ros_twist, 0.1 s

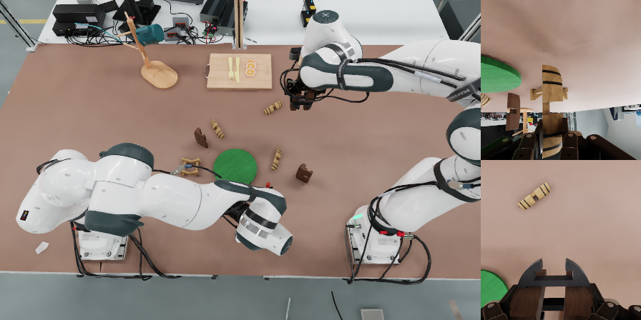R 402 -241 267, 0 0 -100, 4 -100 0, 83. L 82 80 98, 61 68 -41, -73 68 4, 24. Camera -281 -27 1123, 44 2 -90, 2 -100 -1

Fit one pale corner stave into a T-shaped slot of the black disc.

right_twist: {linear: {x: 0.000, y: 0.000, z: 0.000}, angular: {x: 0.00, y: 0.00, z: 0.00}}
right_gripper: {position: 0.044}
left_twist: {linear: {x: 0.069, y: 0.129, z: 0.036}, angular: {x: -0.24, y: 0.63, z: -0.08}}
left_gripper: {position: 0.000}
